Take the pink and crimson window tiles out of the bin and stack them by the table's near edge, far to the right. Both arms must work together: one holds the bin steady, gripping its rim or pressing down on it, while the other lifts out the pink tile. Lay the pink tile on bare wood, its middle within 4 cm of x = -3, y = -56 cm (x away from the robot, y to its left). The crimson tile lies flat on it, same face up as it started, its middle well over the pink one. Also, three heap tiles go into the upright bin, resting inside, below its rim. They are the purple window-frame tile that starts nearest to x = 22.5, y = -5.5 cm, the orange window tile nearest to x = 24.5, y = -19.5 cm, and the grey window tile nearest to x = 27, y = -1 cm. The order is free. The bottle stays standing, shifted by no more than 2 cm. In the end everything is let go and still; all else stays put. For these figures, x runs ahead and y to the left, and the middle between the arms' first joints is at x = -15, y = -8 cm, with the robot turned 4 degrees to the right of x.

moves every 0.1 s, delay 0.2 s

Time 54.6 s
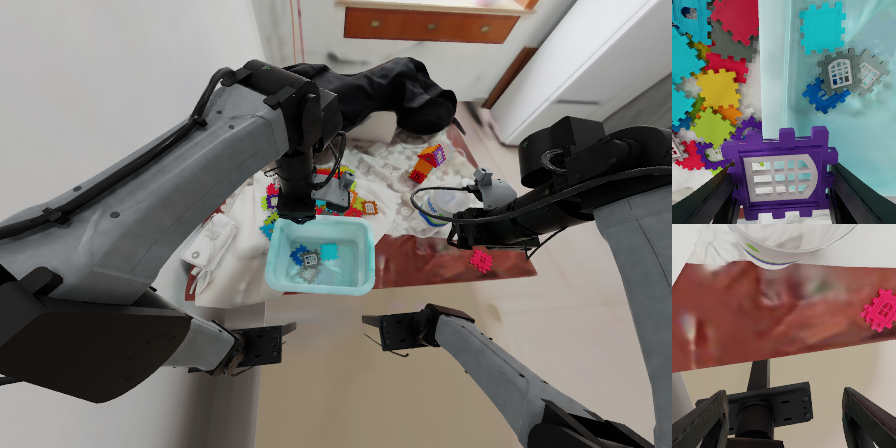C565 R569591285506599511600494502066 L485597301496600502498502400052

R432504553503456496500 L517553468497498494500
R439507555503459496500 L509555478497498496500
R444508557503461497500 L506551481496499497500
R451511561504464497500 L505542484496500497500
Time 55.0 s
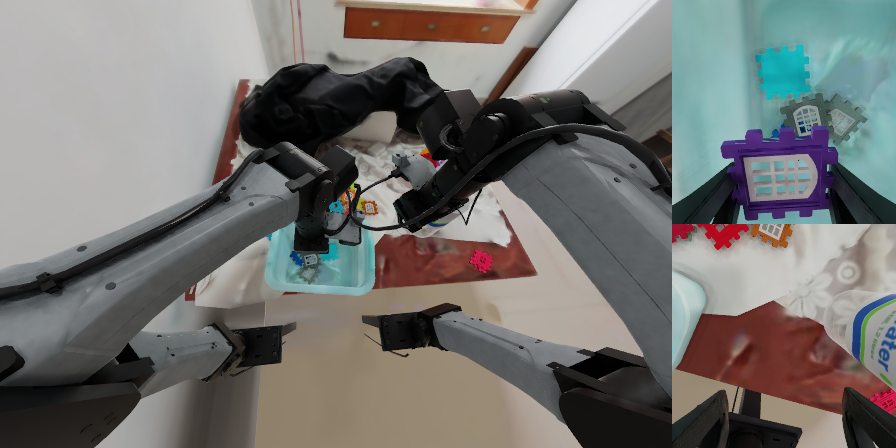C565 R544593300502599513587491549066 L492613290501600504499504400052

R455513562504467498500 L504539485496500497500
R458516563504470499500 L503532485494501498500
R458518563504471499500 L502525483493501500500
R466528550505477500500 L505513487494501498514
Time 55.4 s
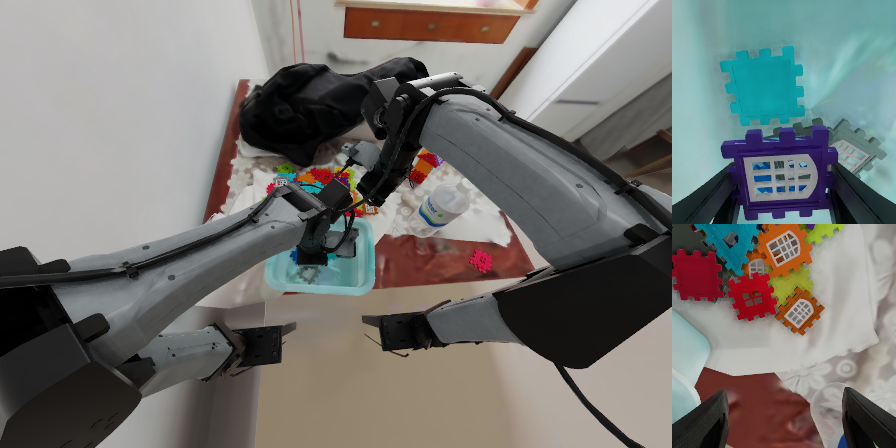C565 R529601320501599514565489575066 L491627287501600504500504400052

R473537537505483501500 L508506490496501497514
R485541516502489501500 L509502492497501496508
R493547500498493500500 L509502492497501496500
R498541490495495499500 L509502492497501496500
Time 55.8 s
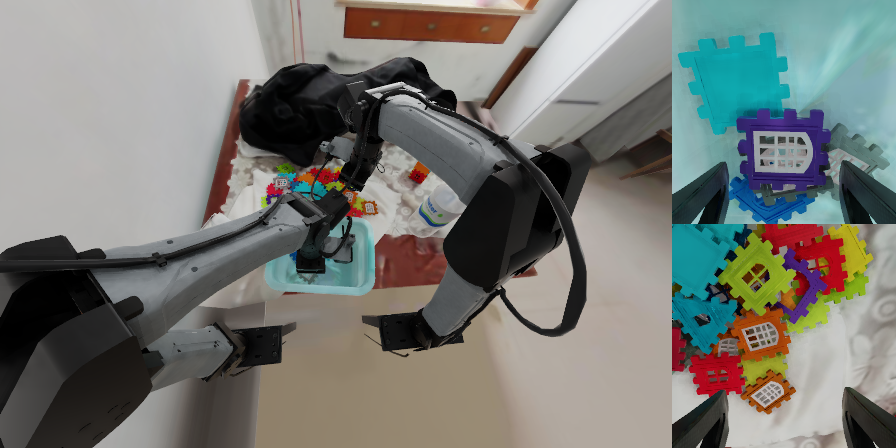C565 R519612338498598520550484585066 L489632285499600501500501400065

R499531488494496499500 L510502492497501496500
R497515492497496500500 L509502492497501496500
R495506497499496501500 L509502492497501496500
R494502499499496501500 L509502492497501496500
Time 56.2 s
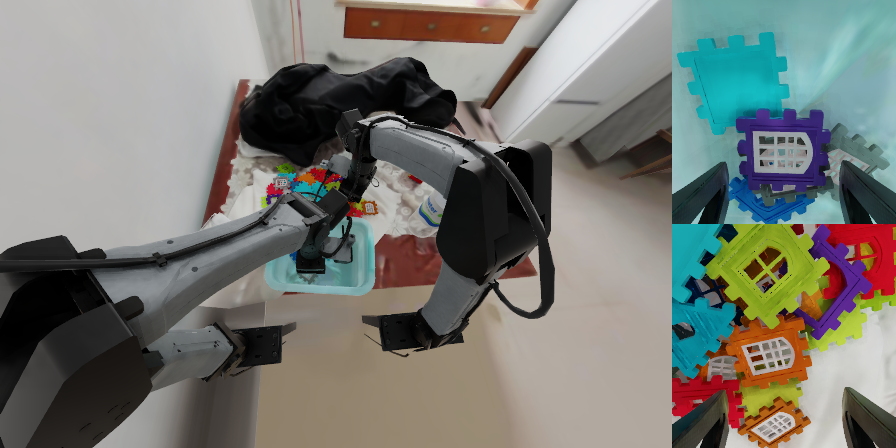C565 R520625336500599516548486587066 L489632285499600501500501400065

R494501499500497501500 L510501492497501496500
R494501499500497501500 L510501492497501496500
R494500499500497501500 L508501493497500497500
R494500499500497501500 L507501495498500497500
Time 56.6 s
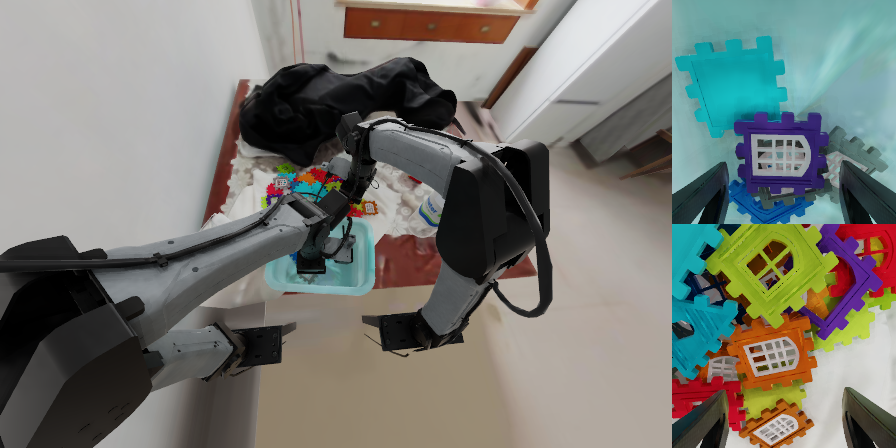C565 R520626336500599516548486587066 L490632285499600501499501400065

R494501499500497501500 L506501495498500498500
R495500499500497501500 L506501495498500498500
R495500499500497501500 L506501495498500498500
R495501499500497501500 L506501495498500498500
R495500500500497501500 L506501495498501498500
R495501499500497501500 L506501495498501498500
R495500500500497501500 L506501495498501498500
R495500499499497501500 L506501495498501498500
R495500499500497501500 L506501495498501498500
R495500500500497501500 L505501496
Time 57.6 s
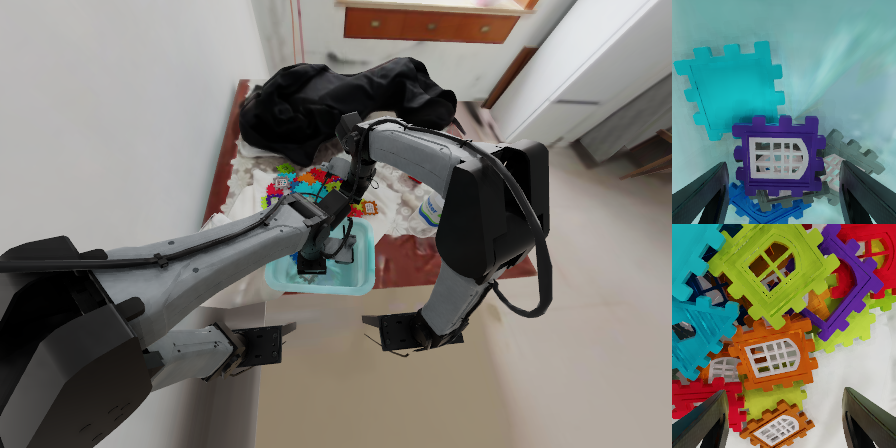C565 R520626336500599516548486587066 L490632285500600500499500400065

R495500499500497501500 L503501497
R495500499500497501500 L502501499
R495500499500497501500
R495500499500497501500
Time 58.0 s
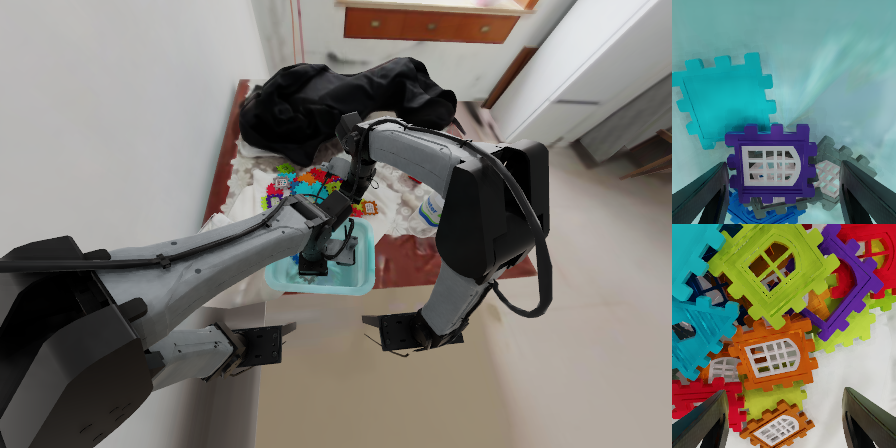C565 R520626336500599516548486587066 L491632284501600499499499400065

R495500499500497501500
R495500500500497501500
R496501500
R498500500
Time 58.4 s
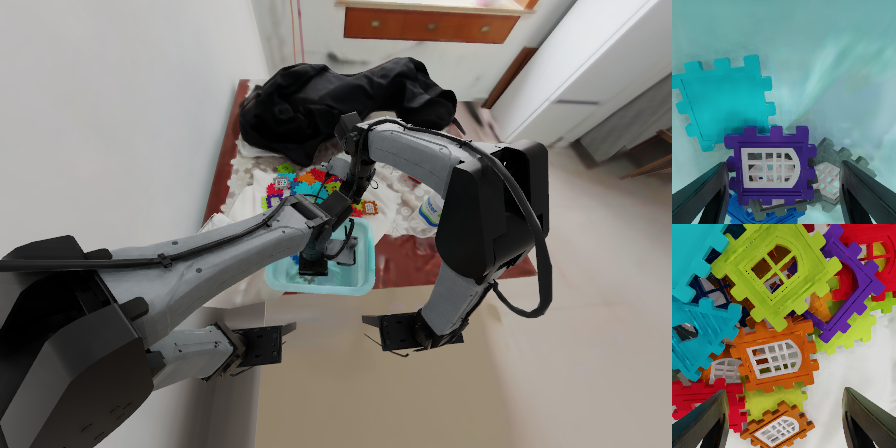C565 R519626335500599516547486587066 L491632284502600499499499400065

hold
hold
L497490497498500501500
L495481494497500502500
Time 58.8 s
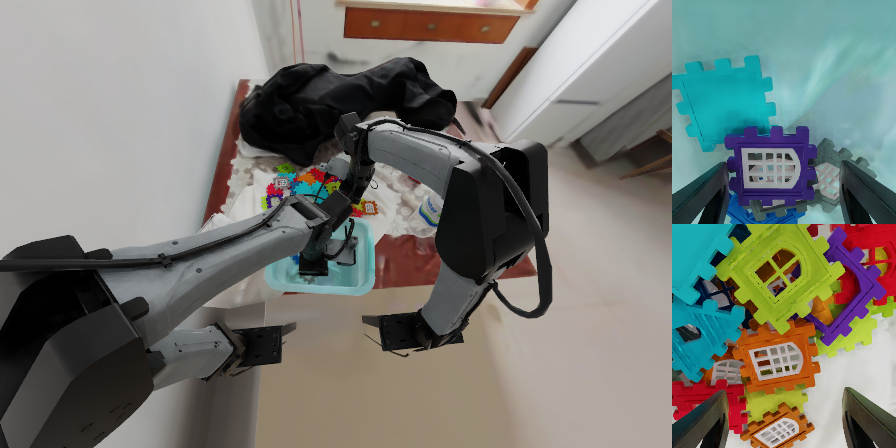C565 R519626335499599516546486588066 L491632284502600499499499400065

L497463497498500502500
L504447505501500499500
R497506502499500502500 L509432510504500496500
R495511504500499503500 L510424511506499495500
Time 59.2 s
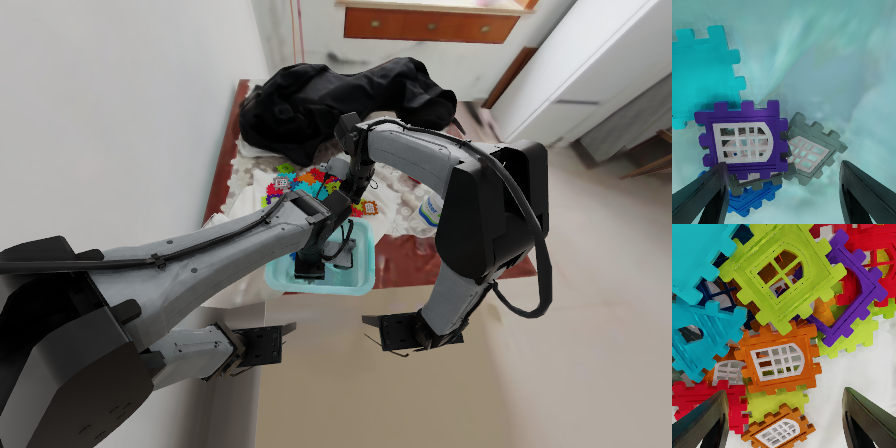C565 R519626335499599516545487588066 L488628280495599491499491400065

R496514503 L504420513508496493500
R500515500 L497419515509492491500
R502515498497500499500 L473436515511483489500
R503514498 L452452516512475487500
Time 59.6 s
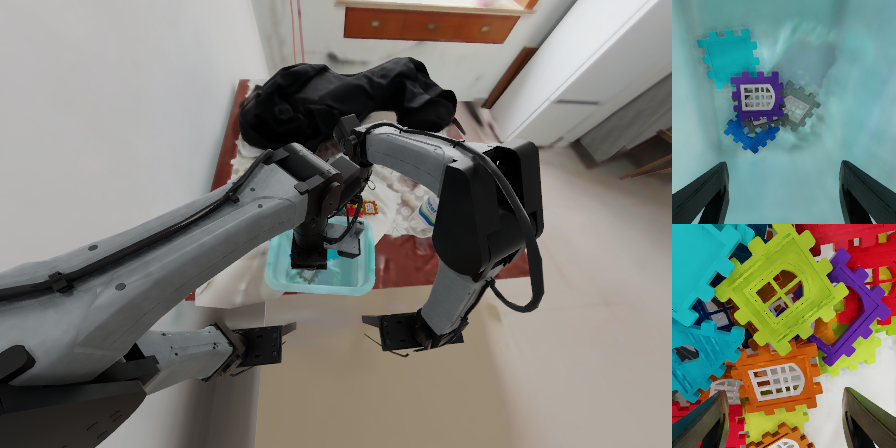C565 R517629337496599517545487588066 L490606281496599491500491400065

R503510499 L433467509510470489500
R502505499 L426478500507470491500
R502502500 L425484497505471492500
R502502500 L427486497505472493500
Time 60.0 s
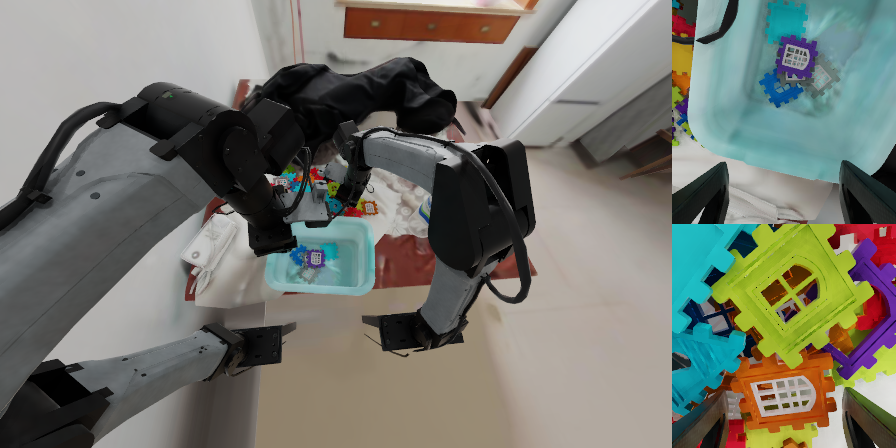C565 R517632336497599515544488589066 L474592287508600503528501404065

R502502500 L444488496505479495500
R502502500 L460491495505486497500
R502502500 L480493495503494498500
R502502500 L491495495
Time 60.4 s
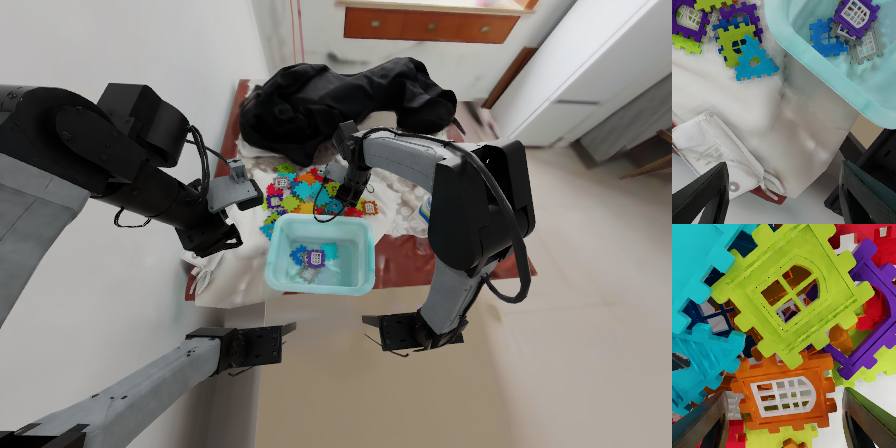C565 R517632336497599515544488589066 L450589288512599511560502420065

R502502500 L497495495
R502501500 L498495495
L498495495
L498495495
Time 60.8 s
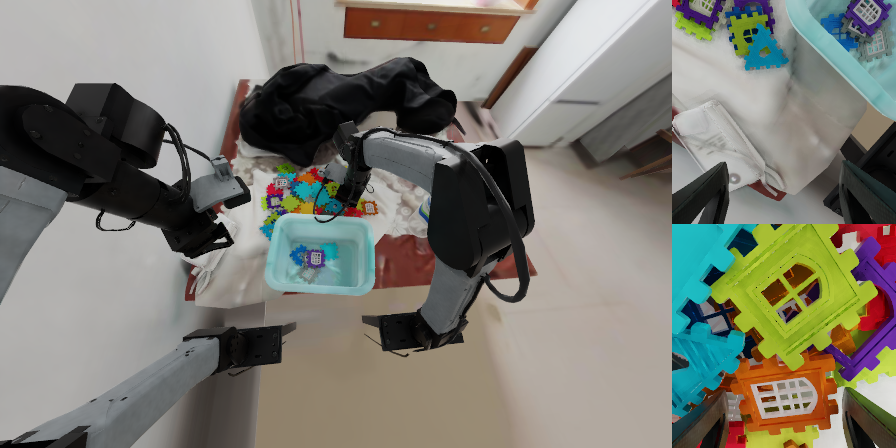C565 R517633336497599514544489589066 L447588288513598513563502422065

L497495495
L497495495
L498496497
L498496497
L498496497
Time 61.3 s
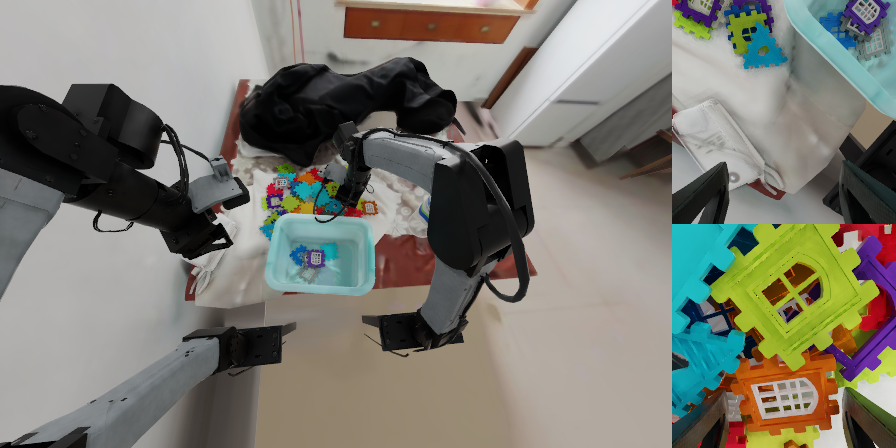C565 R517633336497599514544489589066 L447588287513598512563502422065

L498496497
L498496497
L498496497
L499497498
L500498499
hold
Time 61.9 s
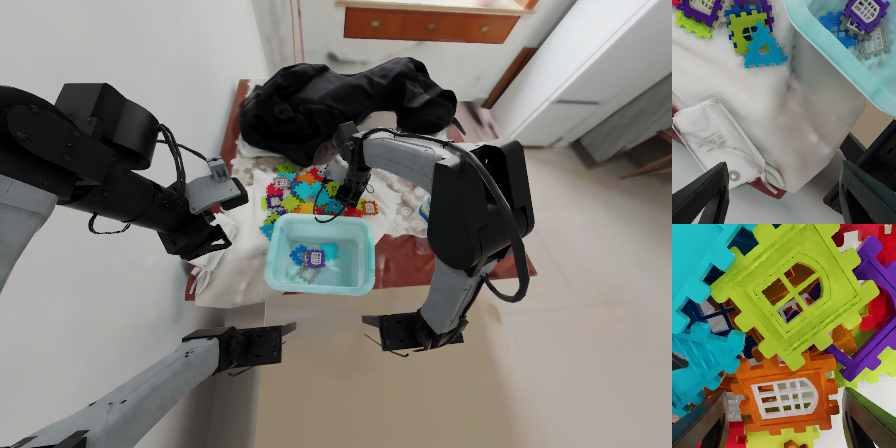C565 R517633336497599514544489589066 L447587287513598513562503422065

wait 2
R500500500500500500495
R500500500500500500495
R500500500500500500493
R500500500500500500493
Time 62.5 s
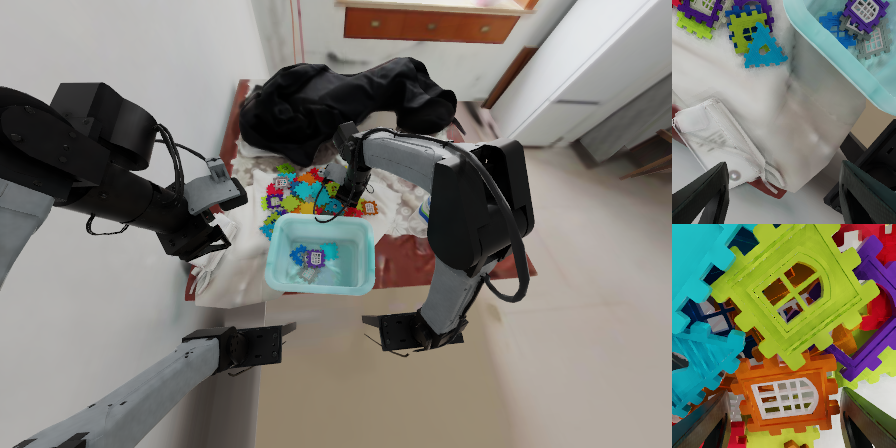C565 R517633336497599514544489589063 L447587286513598514562503422065

R500500500500500500493
R500500500500500500493
R500500500500500500493
R500500500500500500495
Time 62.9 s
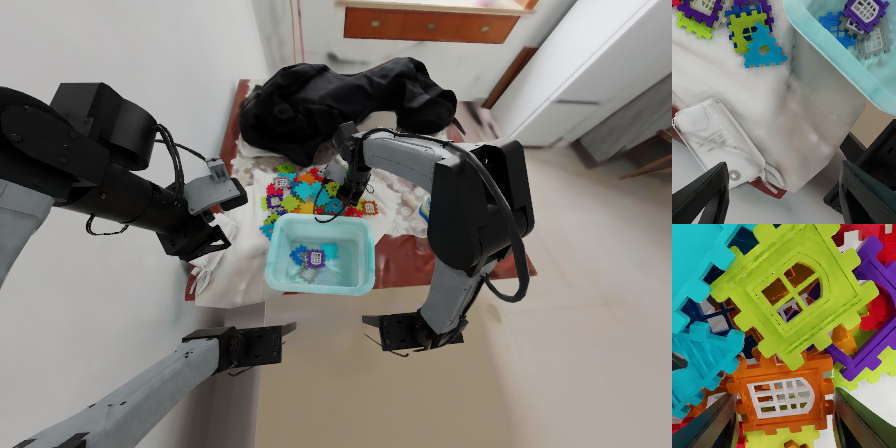C565 R517633336497599514544489589055 L447587286513598514562503422065

R500500500500500500495
R500500500500500500506
hold
hold
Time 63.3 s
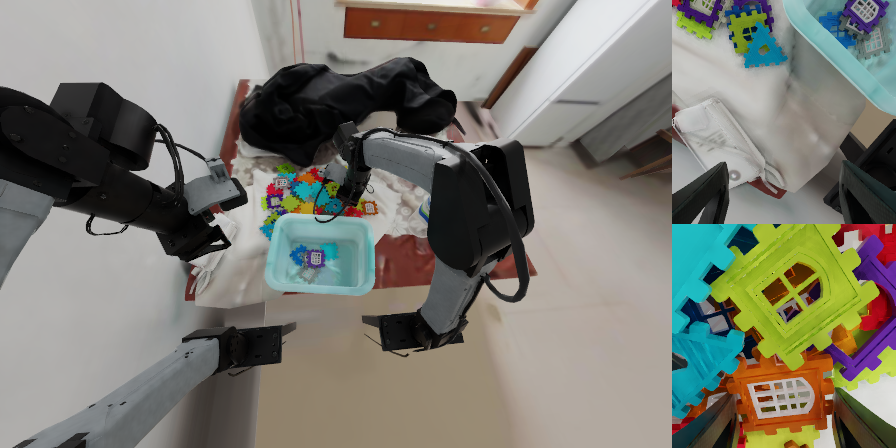C565 R517633336497599514544489589054 L447587286513598514562503422065

hold
R501496500
R503491499499500500500
R504486500
R504480502
R504470506501500501500
R505462509502501501500
R503448505502500501500
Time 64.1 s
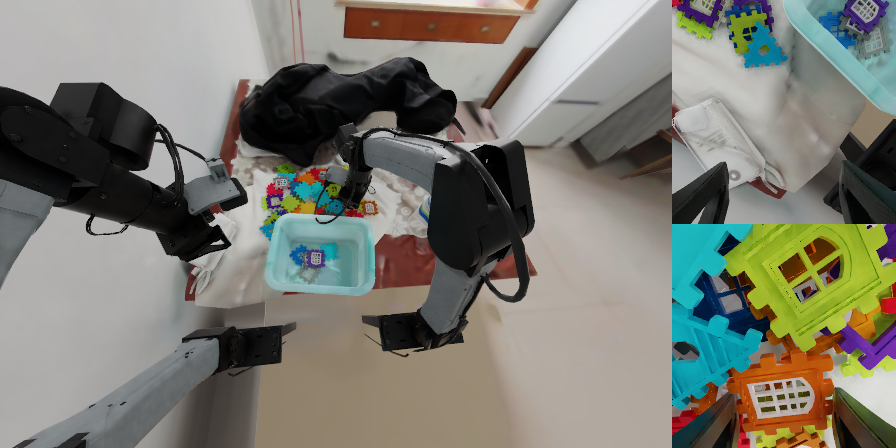C565 R519632333499600509543492590054 L447587286513598514562503422065

R501439499501500501500
R493426490502498502500
R486416485504497503500
R479420473506497505500
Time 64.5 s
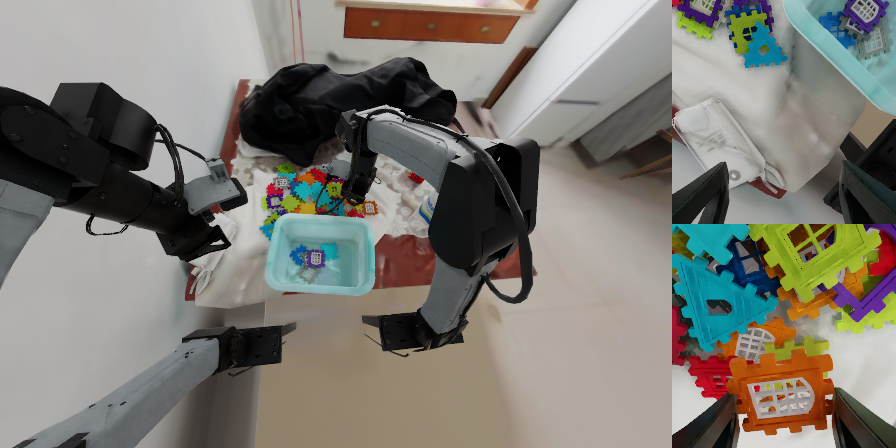C565 R521622330503600501543498590054 L447587286513598514562503422065

R472430462508497506500
R473448447505498506500
R476461439504500505500
R480476431501501504500
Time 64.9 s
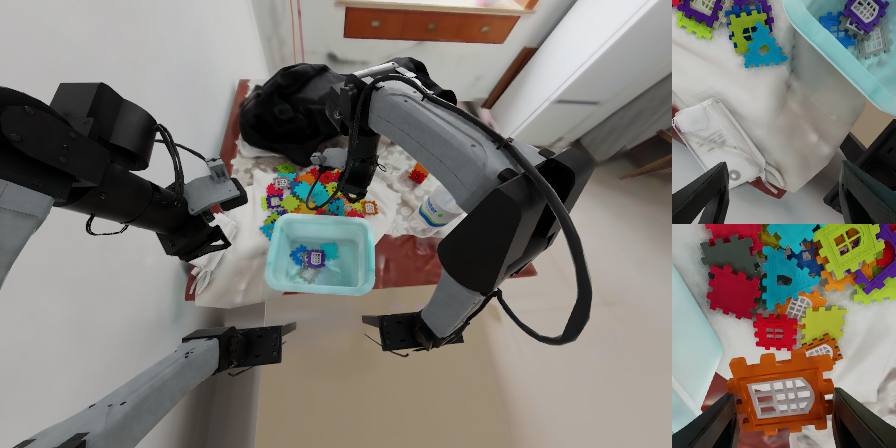C565 R516603320502600500537499593054 L447587286513598514562503422065

R481485429500501504500
R482505438500502504500
R483522447500502504500
R488541465501503503500
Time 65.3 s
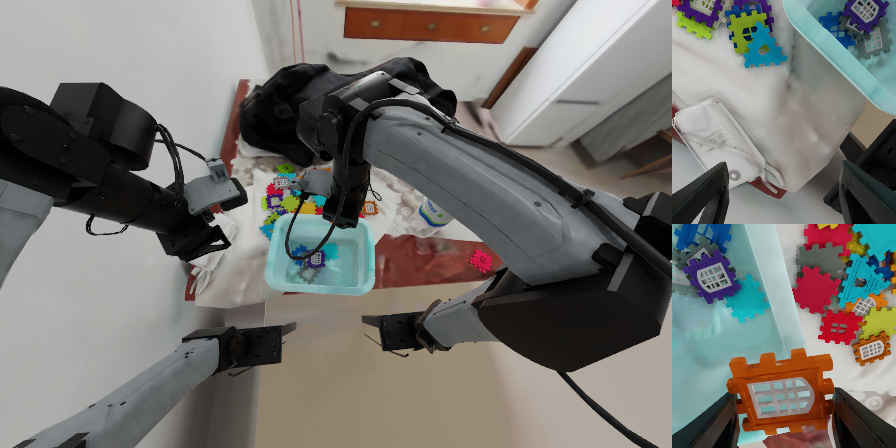C565 R508598298500600500531499595054 L447587286513598514562503422065

R494551477500503502500
R501550486500504501500
R504545489500503501500
R504539492500503501500
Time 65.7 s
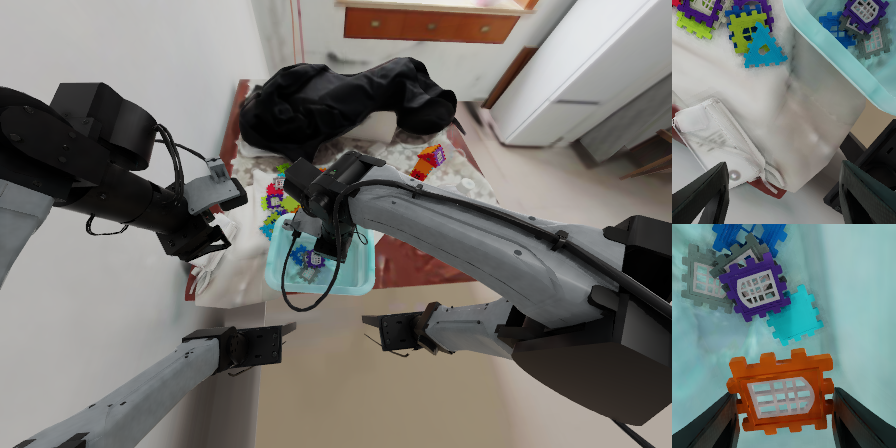C565 R504615287499600500530500595054 L447587286513598514562503422065

R504536493499502500500
R504527493498502498500
R506520492497502497500
R502509494498502498514
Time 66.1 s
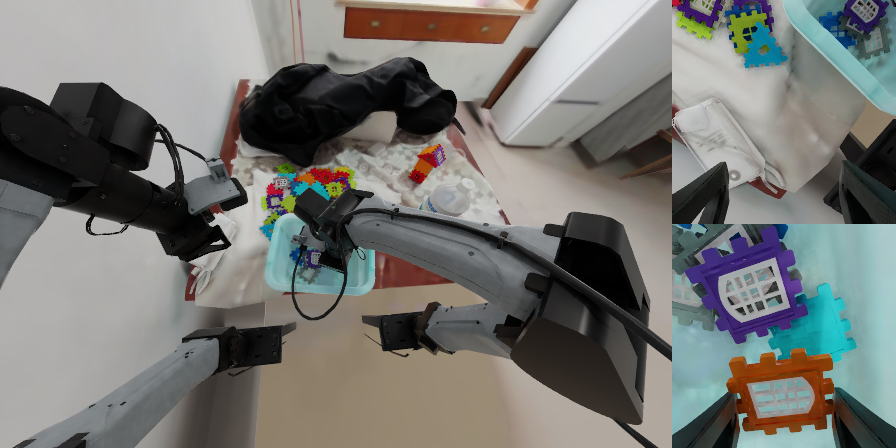C565 R506629285499600500531500595054 L447587286513598514562503422065

R499502497500501500512
R497499499500501501507
R497499499
R497499499
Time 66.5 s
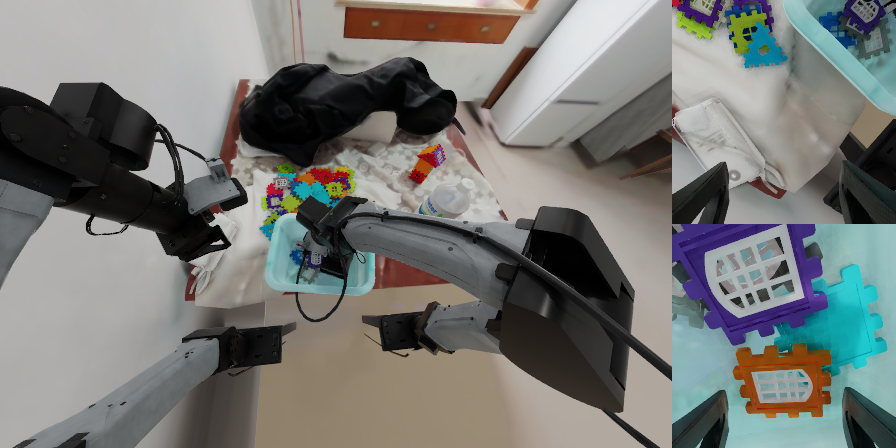C565 R507633283502600498531502595066 L447587286513598514562503422065

R498499499
R498499499
R498499499
R497498500
R497498500
R497498500
R497498500
R498498500
R498498500
R498498500
R498498500
R498498500
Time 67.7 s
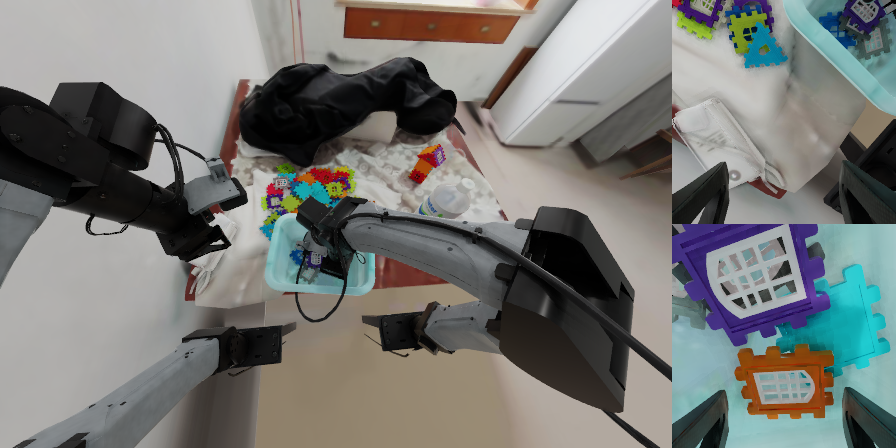C565 R507633283501600497532502595066 L447587286513598514562503422065

R498498501
R499498501
R499498501
R499498501
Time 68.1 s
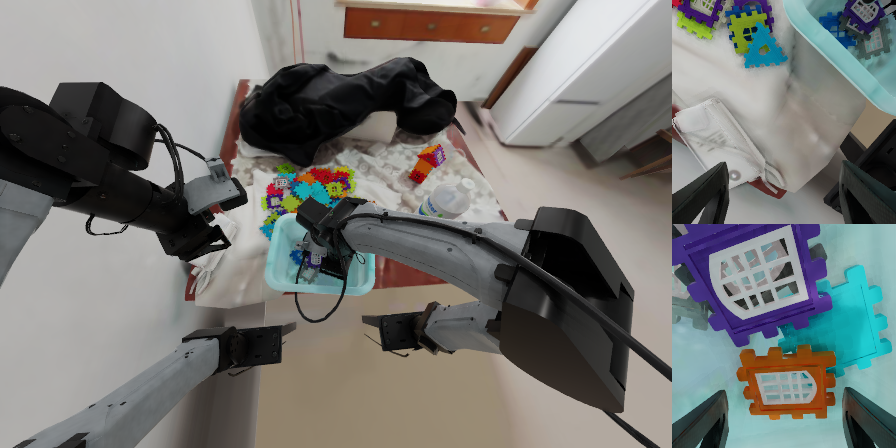C565 R507633282501600497532502595066 L447587286513598514562503422065

R499498501
R499498501
R499498501
R499498501
R499498501
R499498501
R499498501
R499498501
R499499501
R499499501
R502488499500500499500
R505478496498500497500
R503460498
R498448502500500500500
R494436505
R493430506
